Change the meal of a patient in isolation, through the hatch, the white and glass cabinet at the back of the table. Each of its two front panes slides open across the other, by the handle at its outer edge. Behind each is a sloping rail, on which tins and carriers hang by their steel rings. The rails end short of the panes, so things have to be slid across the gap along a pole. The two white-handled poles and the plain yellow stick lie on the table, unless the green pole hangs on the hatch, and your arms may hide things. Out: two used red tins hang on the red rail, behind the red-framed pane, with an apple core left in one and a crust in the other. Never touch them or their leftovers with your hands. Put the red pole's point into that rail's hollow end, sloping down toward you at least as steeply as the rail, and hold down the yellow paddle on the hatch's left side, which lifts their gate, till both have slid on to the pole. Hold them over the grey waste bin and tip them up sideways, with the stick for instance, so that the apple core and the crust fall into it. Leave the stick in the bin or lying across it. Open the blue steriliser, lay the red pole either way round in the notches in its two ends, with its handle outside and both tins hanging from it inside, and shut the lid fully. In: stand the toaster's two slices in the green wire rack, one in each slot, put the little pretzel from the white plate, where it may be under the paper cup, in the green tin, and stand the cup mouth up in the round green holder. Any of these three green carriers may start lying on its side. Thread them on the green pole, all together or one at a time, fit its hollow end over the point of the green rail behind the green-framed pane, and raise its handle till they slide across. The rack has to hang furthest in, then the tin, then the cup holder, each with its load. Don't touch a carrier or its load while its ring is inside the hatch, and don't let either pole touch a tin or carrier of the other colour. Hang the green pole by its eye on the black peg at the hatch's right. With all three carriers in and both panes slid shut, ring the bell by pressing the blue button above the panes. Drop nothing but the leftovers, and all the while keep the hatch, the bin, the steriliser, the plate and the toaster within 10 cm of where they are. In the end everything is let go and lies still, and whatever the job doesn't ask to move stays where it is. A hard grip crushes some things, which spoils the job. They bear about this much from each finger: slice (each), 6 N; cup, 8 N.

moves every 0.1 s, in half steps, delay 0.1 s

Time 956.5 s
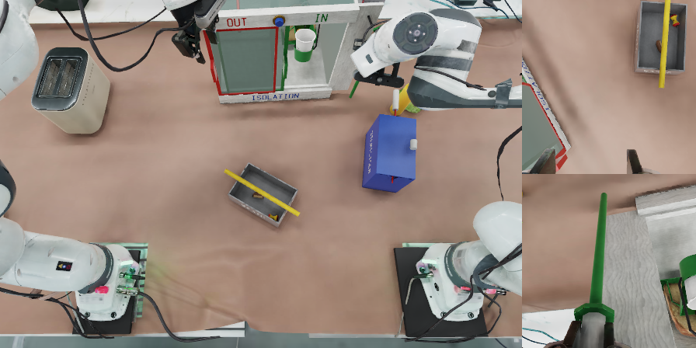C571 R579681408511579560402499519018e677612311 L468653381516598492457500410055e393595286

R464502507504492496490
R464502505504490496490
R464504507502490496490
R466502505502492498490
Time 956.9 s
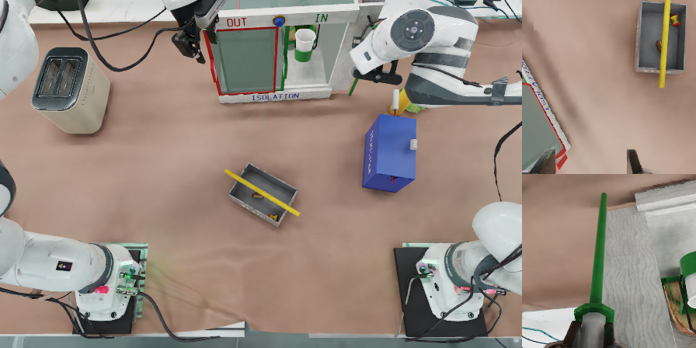C571 R579681411511579560402499519018e676613312 L468653381516598492457500410055e393595286

R466500501504492498490
R466500497504492498490
R468500497504492498490
R468500495504492498490
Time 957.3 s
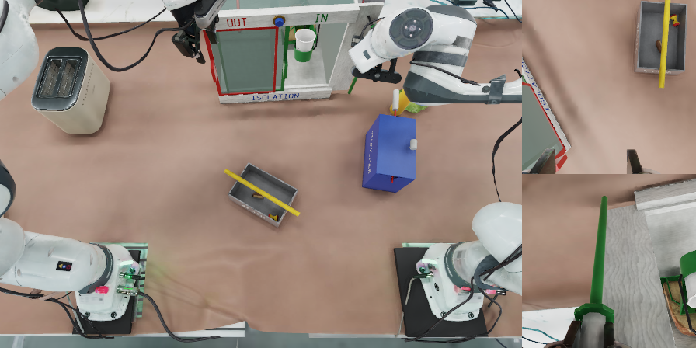C571 R579682412511579560402499519018e676613313 L468653381516598492457500410055e393595286

R468498495504492498490
R472500495502494498490
R480500493
R490500498
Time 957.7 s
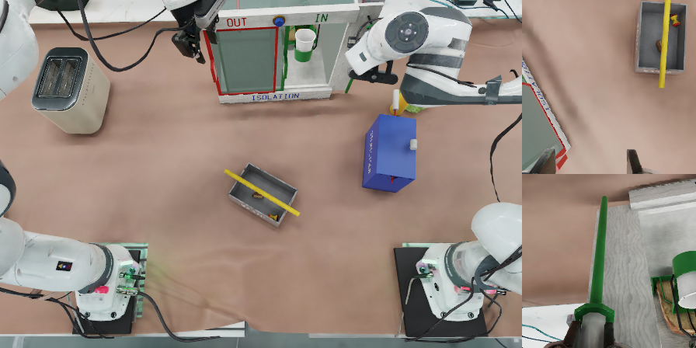C571 R575681411510578562401500516018e675613314 L468653381516598492457500410055e393595286

hold
R506500500
R506500500
R506500498
R504500498
R504500498
R504500498
R504500498
R504500498
hold
